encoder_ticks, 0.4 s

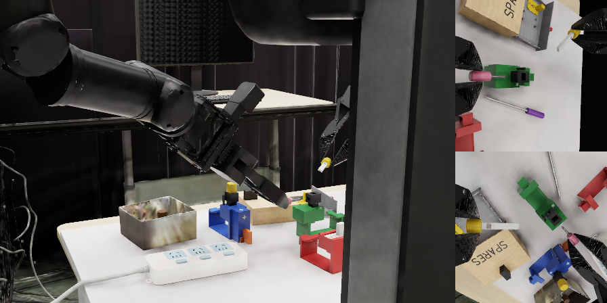R joints -31 -55 49 -66 29 -54 43, 378 -269 124, 4 54 -84, 62 65 44, 17. L joints -23 31 -70 -95 13 22 -25, 283 -102 80, 5 -76 -64, -100 -7 0, 12. Camera -599 405 400, 89 -40 -21, -41 -91 0
1693,1426,2603,1295,2376,1438,2534,17,1783,2398,1255,967,2196,2301,1768,12

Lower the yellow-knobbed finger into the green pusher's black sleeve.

1654,1426,2589,1263,2856,1263,2071,0,1783,2398,1255,967,2196,2301,1768,0
